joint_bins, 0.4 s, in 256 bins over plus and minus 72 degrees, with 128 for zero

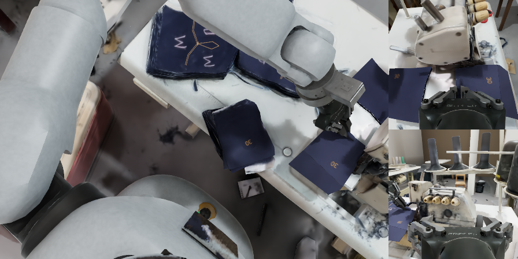R joints -124 79 66 122 26 2 -37, 296 -353 207, 94 22 -27, 22 -97 -1, 102. L joints -19 -64 89 -93 -67 22 13, 437 -115 121, 8 -59 -80, -100 -2 -9, 9. Camera 100 35 1043, 14 12 -98, 63 -78 0

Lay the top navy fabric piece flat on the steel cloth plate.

128 128 128 128 128 128 128 255 129 121 127 142 127 126 137 0
